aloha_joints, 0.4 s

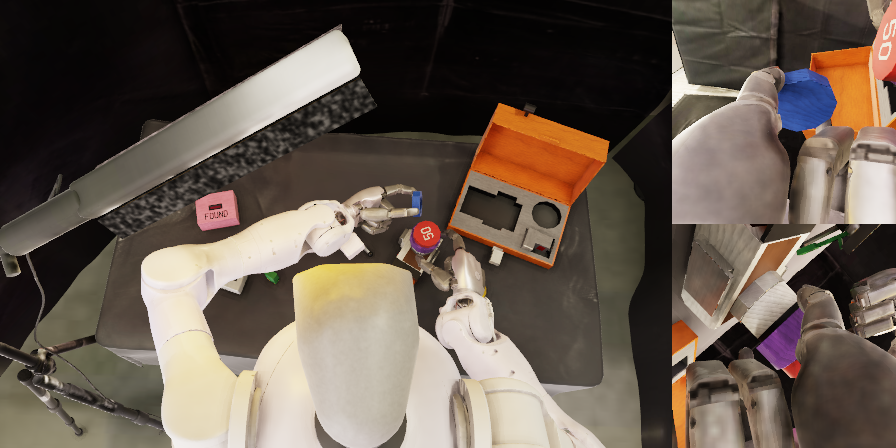R joints -13 -42 66 116 -111 -29 -34, 389 -183 77, 56 57 -60, -70 71 1, 70, tips -48 -63 200, -45 -145 198, -18 -80 97, 2 -80 89, 20 -86 80. L joints 67 -28 -3 84 -15 -6 -1, 452 -127 185, -20 -98 5, 75 -18 -64, 54, tips -46 72 199, -44 139 199, -16 78 99, 5 79 94, 23 83 83. Camera 9 25 1272, 34 2 -94, 3 -100 -1
[1.175, -0.495, -0.053, 1.464, -0.266, -0.113, -0.012, 0.57, -0.046, 0.072, 0.199, -0.044, 0.139, 0.199, -0.016, 0.078, 0.099, 0.005, 0.079, 0.094, 0.023, 0.083, 0.083, -0.233, -0.730, 1.154, 2.027, -1.943, -0.507, -0.593, 0.74, -0.048, -0.063, 0.200, -0.045, -0.145, 0.198, -0.018, -0.080, 0.097, 0.002, -0.080, 0.089, 0.020, -0.086, 0.080]

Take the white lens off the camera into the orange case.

[1.175, -0.495, -0.053, 1.464, -0.266, -0.113, -0.012, 0.44, -0.046, 0.072, 0.199, -0.044, 0.139, 0.199, -0.016, 0.078, 0.099, 0.005, 0.079, 0.094, 0.023, 0.083, 0.083, -0.186, -0.591, 1.162, 1.940, -2.017, -0.434, -0.560, 0.73, -0.048, -0.064, 0.200, -0.045, -0.144, 0.198, -0.018, -0.080, 0.097, 0.002, -0.080, 0.089, 0.020, -0.086, 0.080]
